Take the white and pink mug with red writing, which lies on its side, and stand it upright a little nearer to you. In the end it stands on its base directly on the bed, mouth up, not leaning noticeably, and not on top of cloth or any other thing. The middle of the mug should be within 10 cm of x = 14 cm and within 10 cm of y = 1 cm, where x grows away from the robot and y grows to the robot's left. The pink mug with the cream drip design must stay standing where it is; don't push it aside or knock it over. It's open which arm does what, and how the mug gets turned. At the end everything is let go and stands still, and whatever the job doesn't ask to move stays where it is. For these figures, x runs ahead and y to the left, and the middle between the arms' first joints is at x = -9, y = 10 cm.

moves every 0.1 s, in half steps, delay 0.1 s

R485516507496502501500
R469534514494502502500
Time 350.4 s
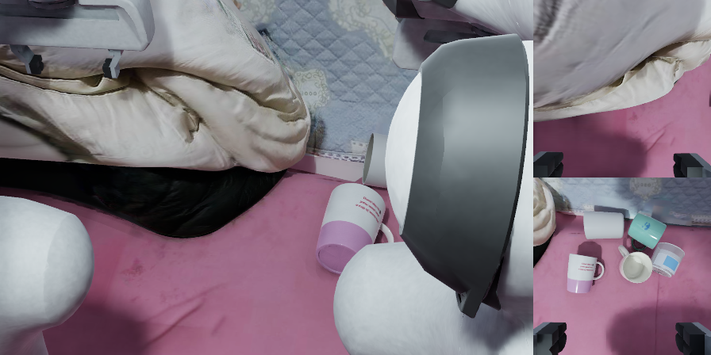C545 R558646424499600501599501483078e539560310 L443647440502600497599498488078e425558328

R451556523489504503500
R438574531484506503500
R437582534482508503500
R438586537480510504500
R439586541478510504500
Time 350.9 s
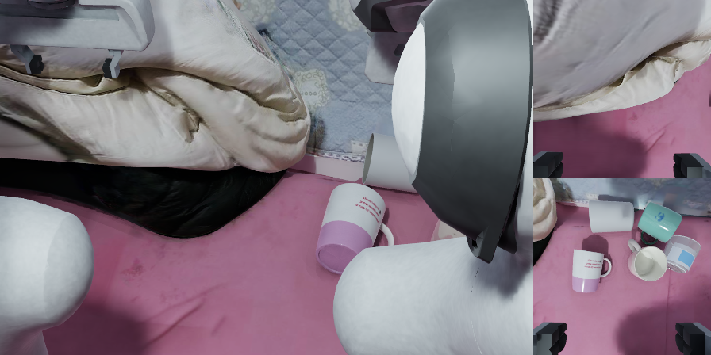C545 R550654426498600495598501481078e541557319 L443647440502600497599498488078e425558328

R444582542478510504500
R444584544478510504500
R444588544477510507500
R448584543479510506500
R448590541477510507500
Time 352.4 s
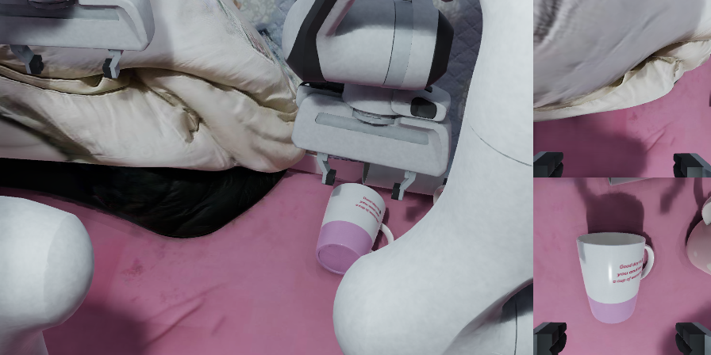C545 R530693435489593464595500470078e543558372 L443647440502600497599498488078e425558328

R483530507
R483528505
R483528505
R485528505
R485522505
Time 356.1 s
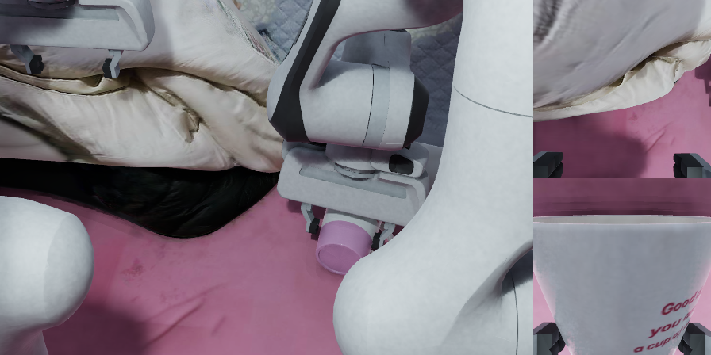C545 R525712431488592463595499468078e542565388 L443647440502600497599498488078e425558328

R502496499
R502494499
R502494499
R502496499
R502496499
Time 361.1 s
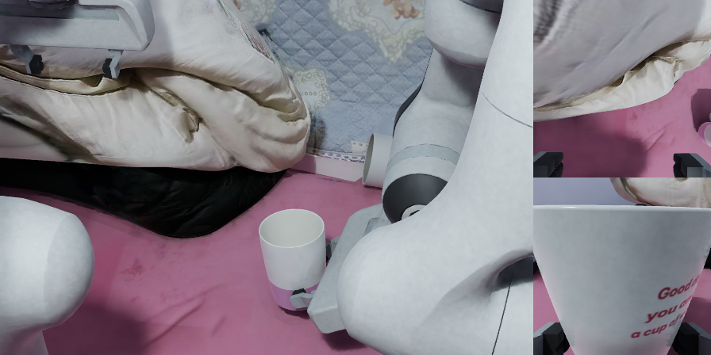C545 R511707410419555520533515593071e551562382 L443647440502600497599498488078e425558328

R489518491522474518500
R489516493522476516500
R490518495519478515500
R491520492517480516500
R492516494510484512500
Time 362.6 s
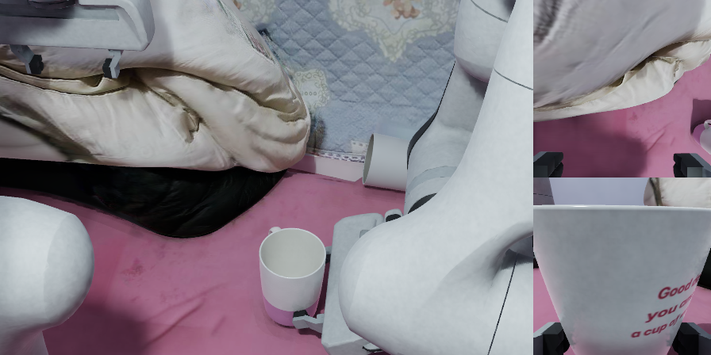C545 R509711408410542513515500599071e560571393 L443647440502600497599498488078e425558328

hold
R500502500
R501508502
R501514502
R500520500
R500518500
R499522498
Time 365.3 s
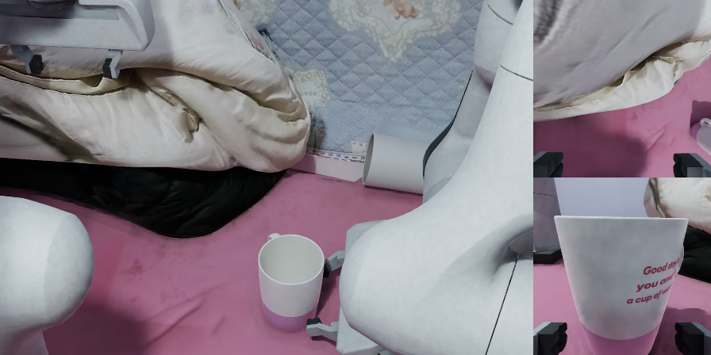C545 R514712408409539513514500599077e563573394 L443647440502600497599498488078e425558328

R534408490
R517432488498502494500
R504458486
R497476484
R494486487
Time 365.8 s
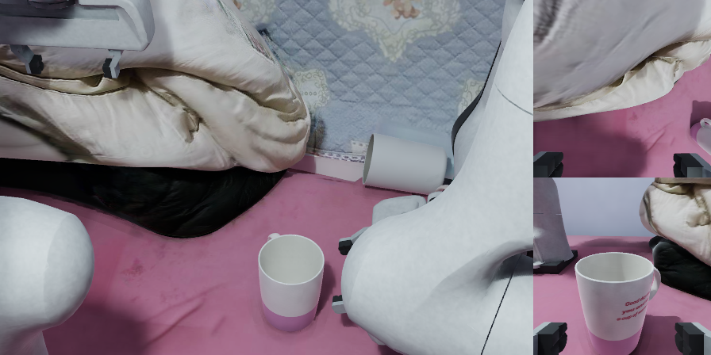C545 R521702408409539514515499599077e561564382 L443647440502600497599498488078e425558328

R495490489
R496490493
R496492495
R496494499
R496496501
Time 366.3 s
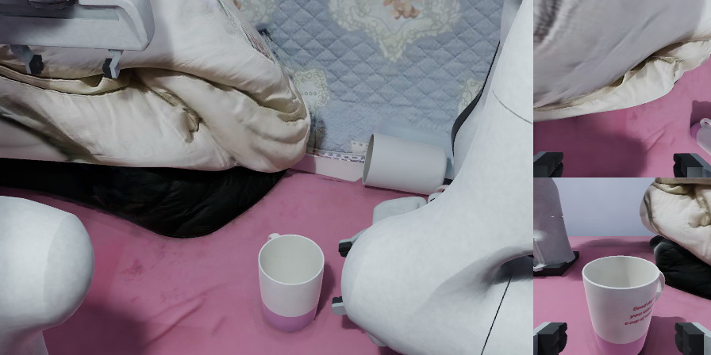C545 R520700406409540514516501599077e559562379 L443647440502600497599498488078e425558328

hold
hold
hold
hold
hold
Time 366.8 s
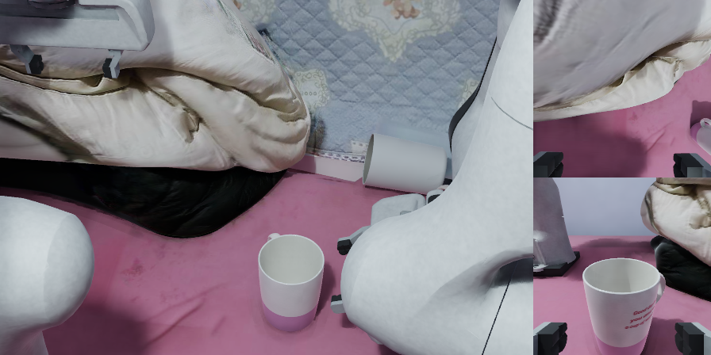C545 R520700407410541513515501599077e558561378 L443647440502600497599498488078e425558328

hold
hold
hold
hold
hold
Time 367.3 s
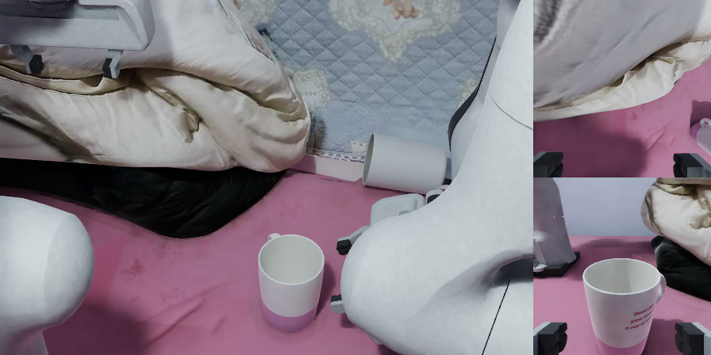C545 R520700406410540513515501599077e558561378 L443647440502600497599498488078e425558328

hold
hold
hold
hold
hold
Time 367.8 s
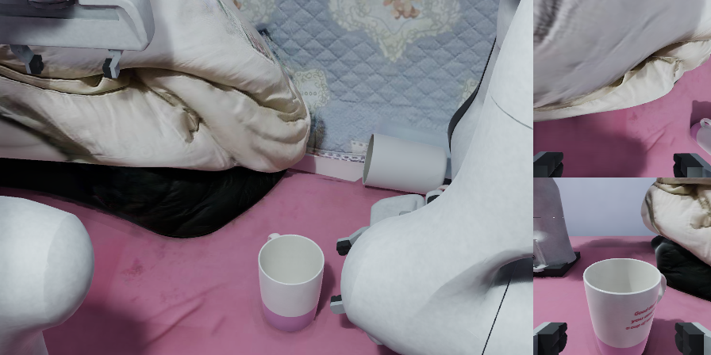C545 R520700406409540513515501599077e558561378 L443647440502600497599498488078e425558328

done
